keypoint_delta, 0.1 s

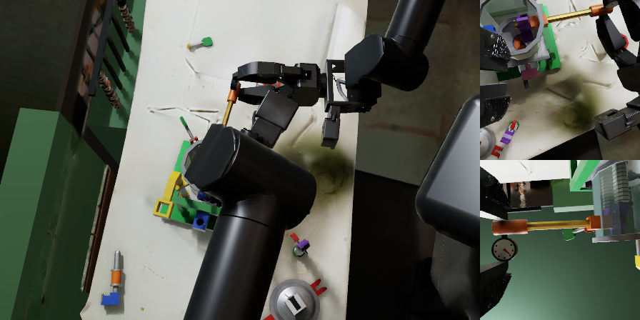R -7 918 440, -100 2 2, -2 -100 6, 52. L 20 861 226, 11 98 19, 87 0 -49, 15. Camera 1105, 0 96 30, 100 0 0

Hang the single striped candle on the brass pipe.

R500500500500486501500514499 L523508480503501489500501500
